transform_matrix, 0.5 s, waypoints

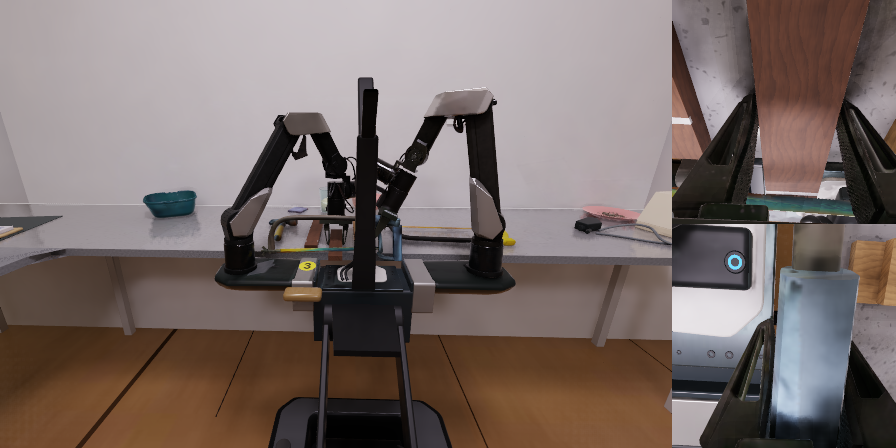R 88 -47 81, -2 43 -90, 100 2 -1, 25. L 177 74 16, -8 0 -100, 2 -100 0, 42. Camera -787 40 389, 95 3 -31, 4 -100 0
right matrix: -0.016 1.000 -0.020 0.088 0.901 0.023 0.434 -0.047 0.434 -0.011 -0.901 0.081; gripper: 0.025
left matrix: 0.997 0.022 -0.075 0.177 0.022 -1.000 -0.004 0.074 -0.075 0.003 -0.997 0.016; gripper: 0.042

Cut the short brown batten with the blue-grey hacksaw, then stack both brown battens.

right matrix: -0.012 1.000 -0.016 0.092 0.897 0.017 0.442 -0.127 0.442 -0.009 -0.897 0.088; gripper: 0.000
left matrix: 0.997 0.020 -0.079 0.178 0.019 -1.000 -0.007 0.074 -0.080 0.005 -0.997 0.016; gripper: 0.000
